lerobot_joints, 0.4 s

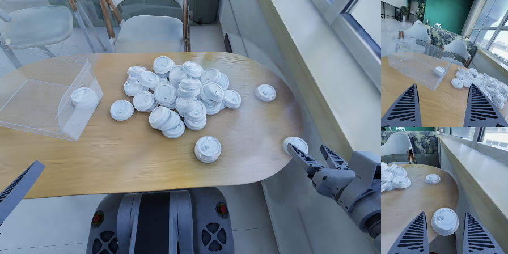R joints -110 -15 38 -138 31 -52 8, 431 -462 58, 82 -9 -57, -11 -99 0, 90. L joints 141 -16 -8 -168 -17 32 -11, 358 250 186, 93 -2 -35, 10 -94 32, 119. Camera 254 -87 545, 48 -5 -88, -6 -100 3
{"right_j1.pos": -110.1, "right_j2.pos": -15.4, "right_j3.pos": 37.9, "right_j4.pos": -138.1, "right_j5.pos": 30.7, "right_j6.pos": -51.7, "right_j7.pos": 7.9, "right_grip.pos": 75, "left_j1.pos": 140.9, "left_j2.pos": -16.4, "left_j3.pos": -8.3, "left_j4.pos": -168.5, "left_j5.pos": -17.0, "left_j6.pos": 31.8, "left_j7.pos": -10.9, "left_grip.pos": 99}

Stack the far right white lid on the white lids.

{"right_j1.pos": -107.6, "right_j2.pos": -16.7, "right_j3.pos": 33.6, "right_j4.pos": -130.8, "right_j5.pos": 27.8, "right_j6.pos": -46.5, "right_j7.pos": 8.3, "right_grip.pos": 76, "left_j1.pos": 140.9, "left_j2.pos": -16.4, "left_j3.pos": -8.3, "left_j4.pos": -168.5, "left_j5.pos": -17.0, "left_j6.pos": 31.8, "left_j7.pos": -10.9, "left_grip.pos": 99}
